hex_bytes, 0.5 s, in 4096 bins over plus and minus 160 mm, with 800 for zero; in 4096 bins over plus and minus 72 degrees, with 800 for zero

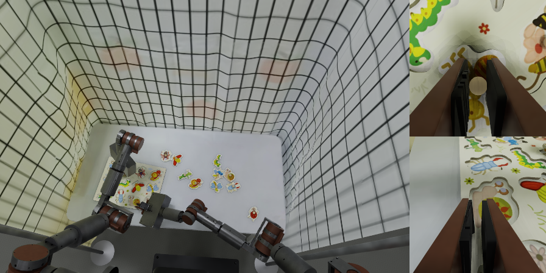R -288 1281 283, -82 50 28, 33 1 94, 6. L -381 1278 457, -19 97 -16, -66 -1 75, 12. Camera 1311, 1 89 45, 100 -1 0

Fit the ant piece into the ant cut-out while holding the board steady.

800800800800800800F298027F88457FB8067FEFFF
